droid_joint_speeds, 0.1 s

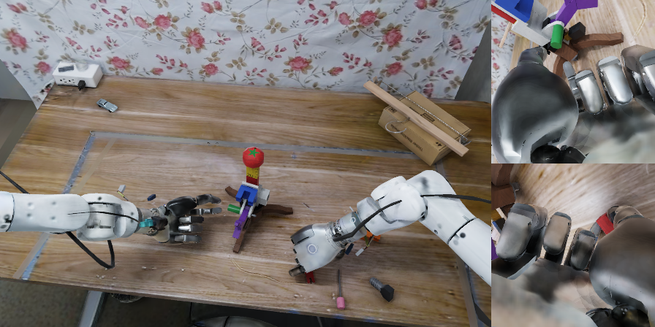R joints -19 -57 -53 -99 -118 61 -45, 400 -162 10, 0 -1 -100, 22 -98 1, 15, tips 33 -146 241, 32 -171 242, 29 -143 144, 51 -138 138, 63 -148 117. L joints -32 60 134 -108 -126 2 7, 499 60 95, 23 -97 1, 3 0 -100, 32, tips -44 148 230, -42 190 229, -14 157 133, 6 159 130, 23 168 117. Camera 36 -36 891, 60 4 -80, 6 -100 0

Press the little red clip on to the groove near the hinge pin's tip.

[0.02, 0.02, 0.00, 0.01, 0.00, 0.01, -0.01, 1.00, 0.000, 0.000, 0.000, 0.000, 0.000, 0.000, 0.000, 0.000, 0.000, 0.000, 0.000, 0.000, 0.000, 0.000, 0.000, 0.00, 0.00, 0.00, 0.00, 0.00, 0.00, 0.00, 0.63, 0.000, 0.000, 0.000, 0.000, 0.000, 0.000, 0.000, 0.000, 0.000, 0.000, 0.000, 0.000, 0.000, 0.000, 0.000]
